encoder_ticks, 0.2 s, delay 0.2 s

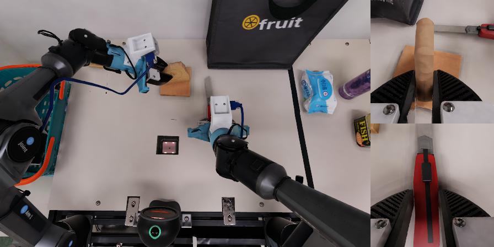R joints 43 95 -43 -53 27 86, 310 -109 21, 54 2 -84, 5 -100 1, 30. L joints -11 126 -95 -55 59 99, 454 38 69, 13 -73 -67, -98 -17 0, 16. Camera 143 -25 585, 28 1 -96, 1 -100 -1
2539,3128,1559,1443,2360,3031,30,1926,3481,971,1417,2717,3176,16

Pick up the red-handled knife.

2539,3128,1558,1441,2360,3031,53,1926,3481,971,1417,2716,3177,53
